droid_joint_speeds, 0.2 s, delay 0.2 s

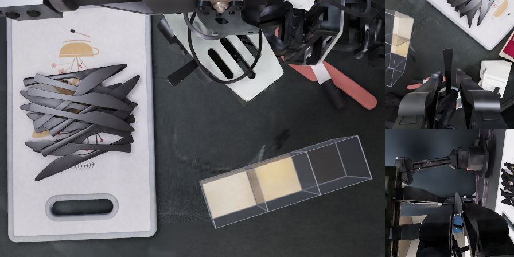R joints -2 -8 61 6 -52 87, 30 -50 221, 12 99 0, 0 0 -100, 3. L joints 0 29 -40 2 102 -36, -4 -16 232, 0 0 -100, 79 62 0, 19. Camera -116 -2 709, 7 -2 -100, 0 -100 2

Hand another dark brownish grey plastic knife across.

[0.00, 0.00, 0.00, 0.00, 0.00, 0.00, 1.00, -0.03, -0.08, -0.02, 0.00, 0.11, -0.02, 0.68]
